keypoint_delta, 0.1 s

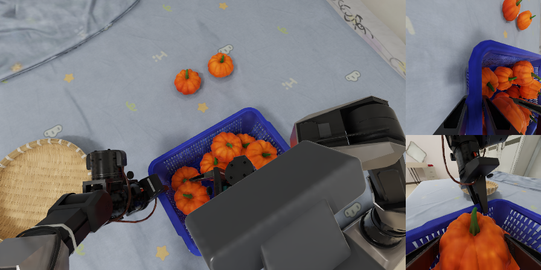R -21 647 93, -84 55 -2, -2 0 100, 77. L -102 657 110, 47 84 27, 72 -54 43, 17. Camera 747, 0 93 37, 100 0 0

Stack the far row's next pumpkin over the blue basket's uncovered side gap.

R501510499499502539501502458 L500500500488509493512491508
